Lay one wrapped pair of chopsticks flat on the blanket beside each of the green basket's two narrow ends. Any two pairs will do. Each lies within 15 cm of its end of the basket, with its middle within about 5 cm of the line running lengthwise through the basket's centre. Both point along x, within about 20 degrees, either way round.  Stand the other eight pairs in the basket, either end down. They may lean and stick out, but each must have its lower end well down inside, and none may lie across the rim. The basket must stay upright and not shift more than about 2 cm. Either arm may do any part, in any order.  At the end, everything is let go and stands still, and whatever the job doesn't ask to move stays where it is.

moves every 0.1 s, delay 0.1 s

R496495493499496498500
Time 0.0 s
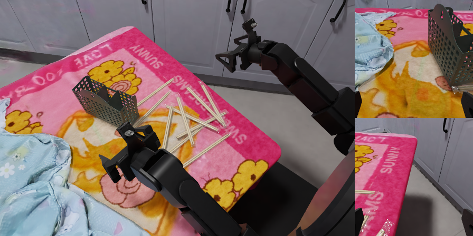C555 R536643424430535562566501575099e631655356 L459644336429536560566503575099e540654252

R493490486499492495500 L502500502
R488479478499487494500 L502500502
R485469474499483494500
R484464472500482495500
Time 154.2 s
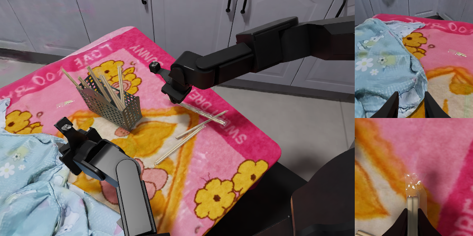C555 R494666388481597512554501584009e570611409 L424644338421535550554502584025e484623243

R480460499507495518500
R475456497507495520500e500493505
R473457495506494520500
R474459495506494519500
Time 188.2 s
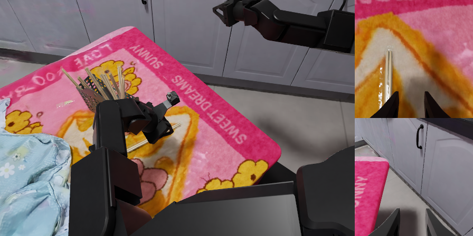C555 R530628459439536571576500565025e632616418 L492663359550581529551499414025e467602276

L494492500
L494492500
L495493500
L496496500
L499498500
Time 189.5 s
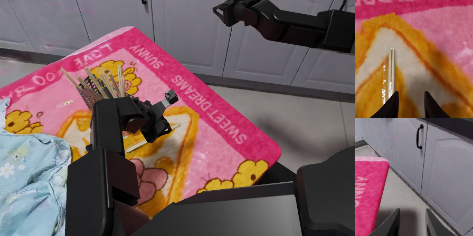C555 R530628459439536571576500565025e632616418 L491661359550581530552500414025e467601275

hold
hold
hold
hold
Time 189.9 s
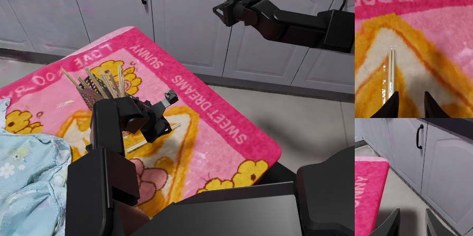C555 R530628459439536571576500565025e632616418 L491661359550581530552500414025e467601275

done
